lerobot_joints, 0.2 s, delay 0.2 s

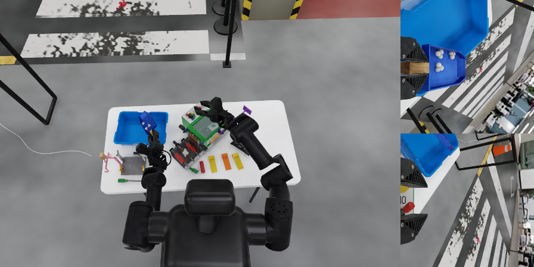R joints -48 -20 40 -84 -39 39 10, 679 37 270, 64 64 -42, 71 -71 0, 43. L joints 3 6 1 -105 48 9 32, 571 314 143, 89 27 -38, 45 -69 57, 18. Camera -93 15 1377, 47 1 -88, 1 -100 -1
{"right_j1.pos": -48.0, "right_j2.pos": -20.4, "right_j3.pos": 40.3, "right_j4.pos": -83.8, "right_j5.pos": -39.5, "right_j6.pos": 39.5, "right_j7.pos": 10.0, "right_grip.pos": 40, "left_j1.pos": 2.6, "left_j2.pos": 6.1, "left_j3.pos": 1.4, "left_j4.pos": -104.9, "left_j5.pos": 47.8, "left_j6.pos": 9.5, "left_j7.pos": 31.6, "left_grip.pos": 17}

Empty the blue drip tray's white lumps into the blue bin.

{"right_j1.pos": -48.0, "right_j2.pos": -20.4, "right_j3.pos": 40.3, "right_j4.pos": -83.8, "right_j5.pos": -39.5, "right_j6.pos": 39.5, "right_j7.pos": 10.0, "right_grip.pos": 39, "left_j1.pos": -0.1, "left_j2.pos": 0.8, "left_j3.pos": -3.9, "left_j4.pos": -100.5, "left_j5.pos": 72.3, "left_j6.pos": -15.6, "left_j7.pos": 28.4, "left_grip.pos": 3}
